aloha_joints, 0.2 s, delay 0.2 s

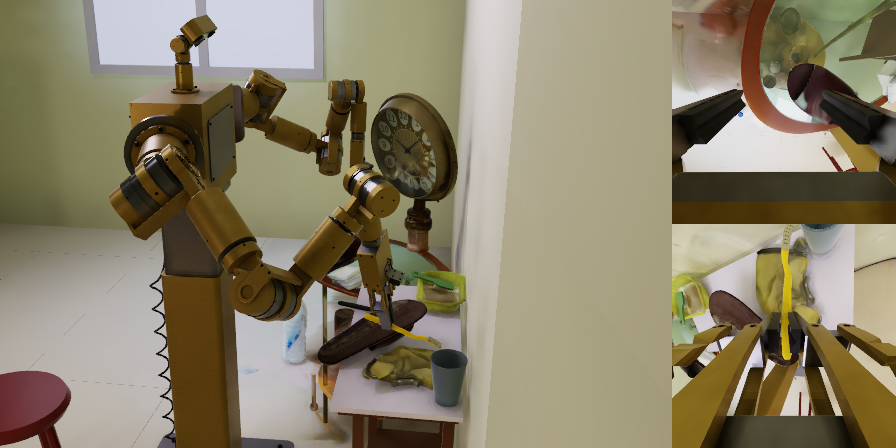R joints -52 45 94 -102 66 122 48, 476 -347 158, 15 32 -94, -23 -91 -35, 9. L joints 34 50 -63 -114 -78 136 -71, 341 483 142, -2 0 -100, -1 -100 0, 91. Camera 513 -1774 899, -10 93 -34, 99 10 0
[0.593, 0.875, -1.097, -1.997, -1.369, 2.377, -1.231, 1.00, -0.910, 0.781, 1.632, -1.772, 1.150, 2.130, 0.842, 0.10]

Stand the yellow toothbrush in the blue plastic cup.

[0.600, 0.872, -1.101, -2.005, -1.372, 2.376, -1.233, 1.00, -0.743, 0.832, 1.768, -1.291, 1.139, 2.163, 1.223, 0.00]
